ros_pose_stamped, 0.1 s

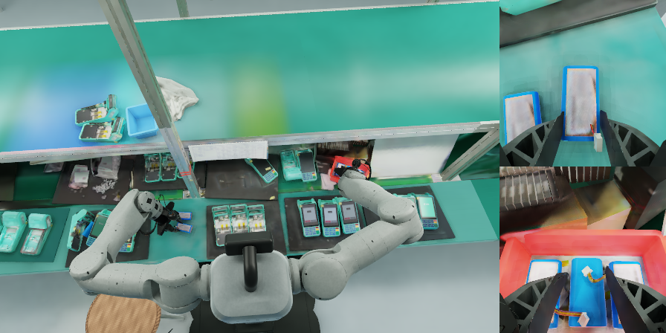R 510 -503 63, 62 -32 -72, -46 -89 0, 44. L 303 301 23, -13 -42 -90, -96 28 1, 36. Camera -132 -7 1327, 48 -2 -88, -7 -100 -2
right_pose: {position: {x: 0.5103, y: -0.5034, z: 0.0627}, orientation: {x: 0.902, y: -0.217, z: 0.363, w: 0.088}}
right_gripper: {position: 0.0438}
left_pose: {position: {x: 0.3035, y: 0.3012, z: 0.0227}, orientation: {x: 0.585, y: -0.779, z: 0.130, w: 0.184}}
left_gripper: {position: 0.0360}

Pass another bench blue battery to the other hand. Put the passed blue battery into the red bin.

right_pose: {position: {x: 0.4986, y: -0.4765, z: 0.0973}, orientation: {x: 0.896, y: -0.197, z: 0.397, w: 0.035}}
right_gripper: {position: 0.0462}
left_pose: {position: {x: 0.2977, y: 0.2736, z: 0.0595}, orientation: {x: 0.591, y: -0.756, z: 0.160, w: 0.232}}
left_gripper: {position: 0.0219}
